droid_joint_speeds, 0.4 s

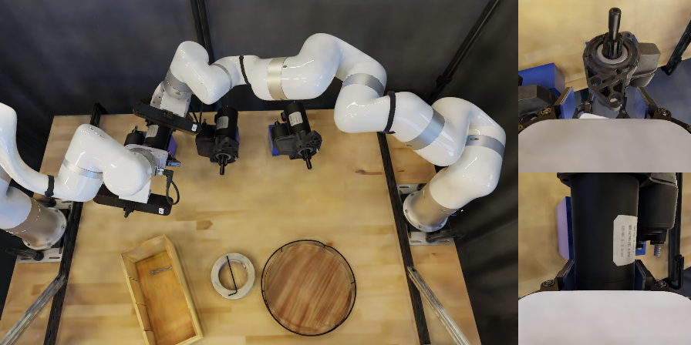R joints 154 -62 -176 127 19 42 -119, 277 216 98, -9 48 -87, 15 87 47, 63. L joints -5 -13 6 33 45 60 77, 148 210 164, 61 10 -79, 16 96 24, 73. Camera -324 -67 998, 43 -1 -90, -4 -100 -1

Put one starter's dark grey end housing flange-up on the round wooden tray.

[0.00, 0.00, 0.00, 0.00, 0.00, 0.00, 0.00, 0.76, 0.03, 0.05, 0.05, -0.02, 0.04, -0.09, 0.00, 0.64]
